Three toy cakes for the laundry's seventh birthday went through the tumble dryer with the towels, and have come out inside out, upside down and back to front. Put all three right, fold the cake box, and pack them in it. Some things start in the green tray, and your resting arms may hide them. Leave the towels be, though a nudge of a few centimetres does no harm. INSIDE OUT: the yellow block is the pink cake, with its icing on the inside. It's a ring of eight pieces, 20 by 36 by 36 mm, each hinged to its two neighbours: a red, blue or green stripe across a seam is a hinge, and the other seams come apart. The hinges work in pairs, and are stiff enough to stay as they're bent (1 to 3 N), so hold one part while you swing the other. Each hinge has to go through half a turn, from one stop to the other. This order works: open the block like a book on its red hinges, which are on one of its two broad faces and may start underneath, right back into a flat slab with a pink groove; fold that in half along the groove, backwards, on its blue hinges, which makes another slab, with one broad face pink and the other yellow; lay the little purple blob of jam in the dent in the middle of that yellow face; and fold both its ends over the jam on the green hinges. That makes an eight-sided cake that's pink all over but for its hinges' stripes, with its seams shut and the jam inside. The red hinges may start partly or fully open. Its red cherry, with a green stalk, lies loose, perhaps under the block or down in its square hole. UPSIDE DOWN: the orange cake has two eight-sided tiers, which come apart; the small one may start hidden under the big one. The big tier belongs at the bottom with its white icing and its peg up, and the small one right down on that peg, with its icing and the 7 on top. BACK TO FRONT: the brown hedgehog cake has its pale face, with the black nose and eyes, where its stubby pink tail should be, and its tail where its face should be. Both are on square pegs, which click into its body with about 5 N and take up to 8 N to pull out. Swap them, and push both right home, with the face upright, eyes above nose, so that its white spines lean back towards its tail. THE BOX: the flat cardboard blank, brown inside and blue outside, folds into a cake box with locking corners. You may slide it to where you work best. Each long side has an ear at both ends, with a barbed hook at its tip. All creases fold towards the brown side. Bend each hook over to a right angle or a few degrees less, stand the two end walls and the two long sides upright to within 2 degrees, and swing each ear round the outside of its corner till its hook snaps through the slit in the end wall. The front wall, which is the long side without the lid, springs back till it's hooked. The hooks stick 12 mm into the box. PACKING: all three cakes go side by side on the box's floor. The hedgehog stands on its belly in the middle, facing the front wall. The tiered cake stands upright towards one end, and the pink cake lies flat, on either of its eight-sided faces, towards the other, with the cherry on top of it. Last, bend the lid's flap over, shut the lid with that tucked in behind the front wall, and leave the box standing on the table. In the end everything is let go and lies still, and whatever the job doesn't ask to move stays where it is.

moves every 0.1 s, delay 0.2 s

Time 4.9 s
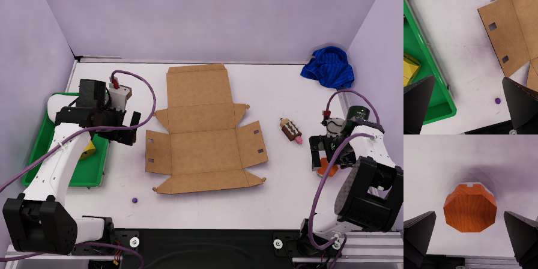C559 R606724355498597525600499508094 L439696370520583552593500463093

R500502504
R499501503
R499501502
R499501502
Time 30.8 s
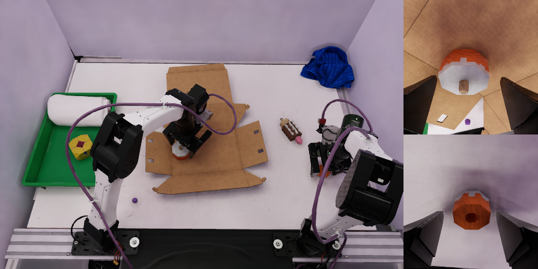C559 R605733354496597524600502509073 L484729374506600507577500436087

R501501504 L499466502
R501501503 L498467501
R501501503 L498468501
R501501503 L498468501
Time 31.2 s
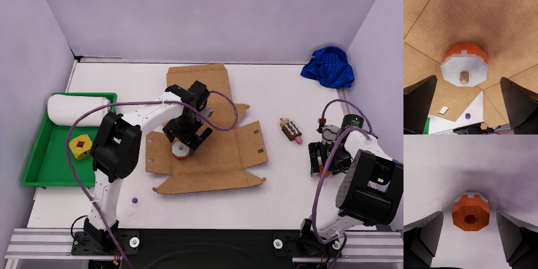C559 R605733354496597524600502509073 L485726375506600507577500436087

R501501503 L499469502503500499500
R501501503 L498472502503500498500
R501501503 L498474501503500499500
R501500502 L498476501503500499500
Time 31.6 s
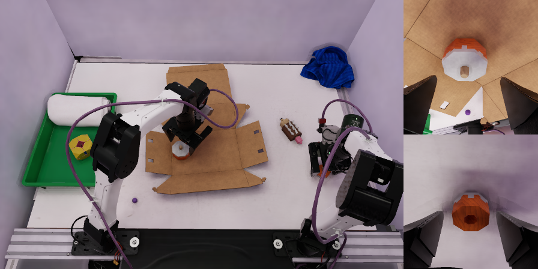C559 R605733354496597524600502509073 L485723375506600506577500436087

R500500502 L498476501503500499500
L498476502504500499500
L499476503504500498500
L499476503504500498500
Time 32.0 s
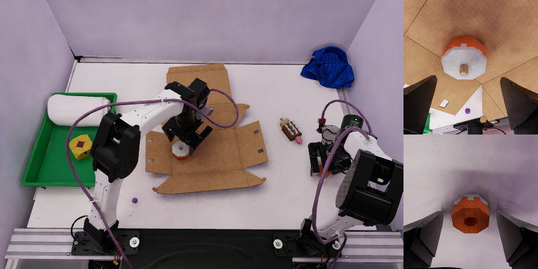C559 R605734354496597525600501510073 L484723374506600506577499436087

L499476503504500498500
L498476503504500499500
L498476503504500499500
L498476503504500499500
L498476503504500499500
L498476503504500499500
L499478503504500499500
L498482502504500499500
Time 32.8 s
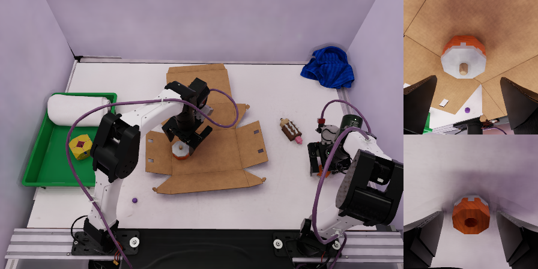C559 R605734355497597525600501510073 L485722374506600505577499436087

L498489502
L497495501
L497499501
L498499501
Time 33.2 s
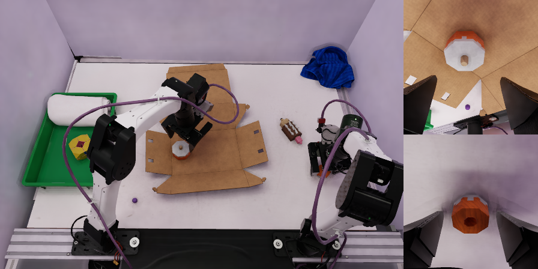C559 R605733355497597526600500510073 L485717374508599508577499436087

L498499502
L498499502
L498499502
L498499502
L498499502
L498499502
L498499502
L499499501
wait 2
R500500500500500500460 L499499501
R500500500500500500460 L498499501
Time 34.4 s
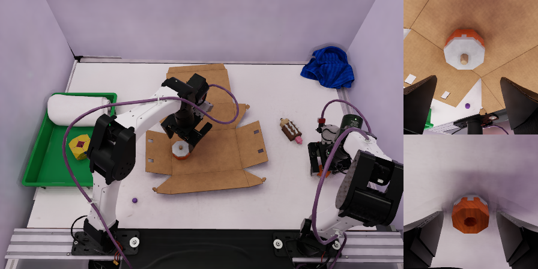C559 R605733355497597526600500510073 L485717374507599507577499436087

R500500500500500500460 L499499501
R500500500500500500460
R500500500500500500460
R500500500500500500460
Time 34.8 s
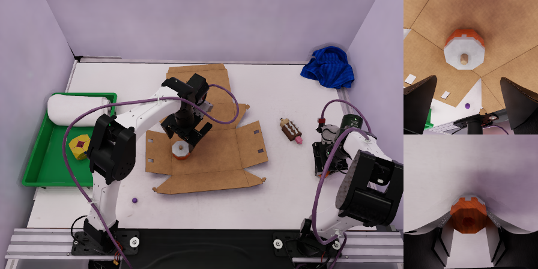C559 R605733355497597526600500510042 L485717374507599507577499436087

hold
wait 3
R500486500 L499494499504502494486
R500471500 L499489498508504488486
R491461501499500504490 L499486496512506482489
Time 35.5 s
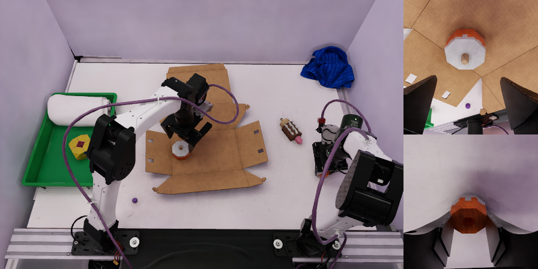C559 R605733355497597526600500510042 L484717374507599508577500436085

R484454505499500507490 L502485497513508479500
R470461505497499513490 L505489501513508478500
R457471500494499519490 L507494504512509479500
R457481497493500520490 L508500504509508483500
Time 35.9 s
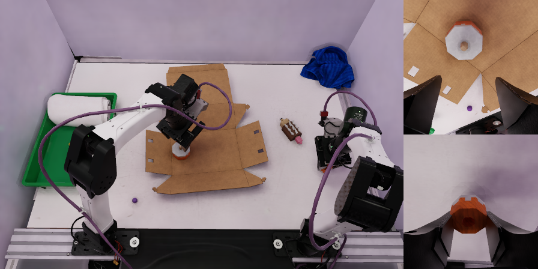C559 R604724357496596527599501511042 L482710371521596519574498432074

R454483497493500522490 L509499503508508483500
R453483500492501523490 L509497503509508483500
R454483502493501522490 L508498502508508483500
R451480504493501523490 L507495502509509482500
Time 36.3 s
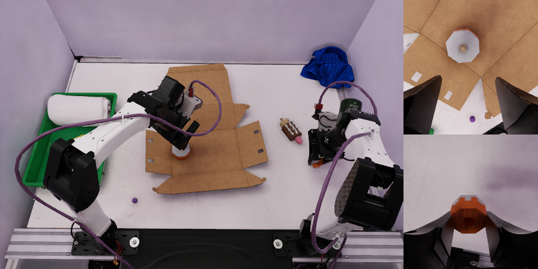C559 R593718357482595524598515514042 L482707371536589527569494428074

R450479503493501524490 L509494503510509482500
R453479503493501523490 L508496502509509483500
R451479504493501523490 L509494501509509483500
R450478504493501524490 L509493501510509482500
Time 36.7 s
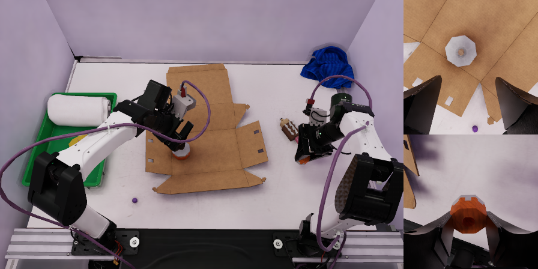C559 R579713359463591519593535515042 L481704370551579533564491424074

R452478504493501523490 L509494501510509483500
R451476505493501524490 L508493500510510482500
R450475505493501525490 L509491501511510482500
R453475505493501524490 L509492501510510483500
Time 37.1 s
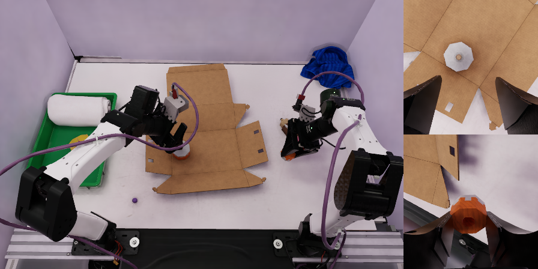C559 R568710360450585516586549514042 L481701369561570537560490421074

R452474506493500524490 L509492499510510482500
R451473508494501525490 L509490499511511482500
R454474510495501523490 L508491499510510483500
R452473511495501524490 L508489499511510483500
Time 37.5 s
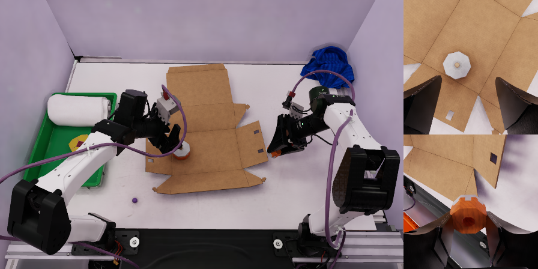C559 R556705361435575511576564512042 L481698368572557540555489417074

R451472512495500525490 L508488498512511482500
R454473512495500524490 L507490497511510483500
R453472513495500525490 L506489497511510482500
R453470513495500526490 L506487496511510482500
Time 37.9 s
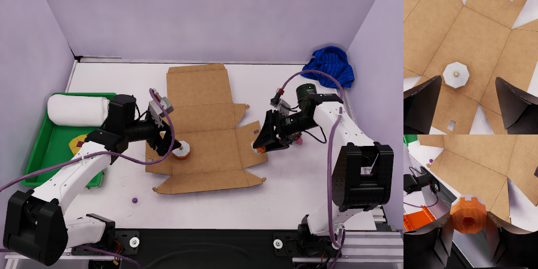C559 R541700362422562507562578510042 L481694368582540541548491413074

R456472512495500525490 L506488496510510483500
R454474510494499525490 L505487495510510482500
R454475509493499525490 L505485495511511482500
R457476509493498524490 L504487494510510483500
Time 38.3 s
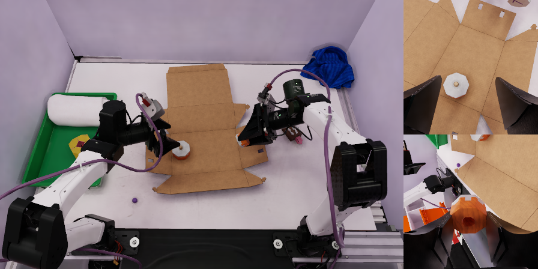C559 R530695365413548507549587509042 L481691367588526540543493410074

R457474510494498525490 L504486493511510483500
R458473511495498524490 L504486493511510484500
R461474511496497523490 L503490493510510485500
R472477509497497518490 L503495495506508489500
